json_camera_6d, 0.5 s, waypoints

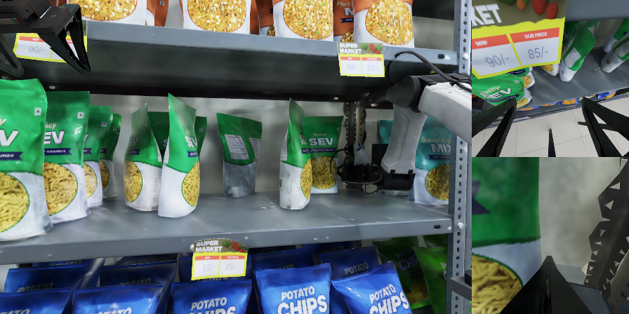R 382 49 823, -37 -5 93, 93 0 37, 0. L -265 -130 308, 3 52 85, 100 0 -3, 97. Camera 156, 0 -100 -3
{"right": {"position": [0.382, 0.049, 0.823], "rotation": [0.017, -0.999, -0.050, 0.931, -0.002, 0.366], "gripper": 0.000}, "left": {"position": [-0.265, -0.130, 0.308], "rotation": [0.014, -0.853, 0.522, 1.000, -0.001, -0.029], "gripper": 0.097}}

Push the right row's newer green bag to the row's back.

{"right": {"position": [0.362, 0.050, 0.826], "rotation": [0.021, -0.999, -0.048, 0.877, -0.005, 0.480], "gripper": 0.000}, "left": {"position": [-0.265, -0.130, 0.308], "rotation": [0.014, -0.852, 0.523, 1.000, -0.002, -0.030], "gripper": 0.098}}
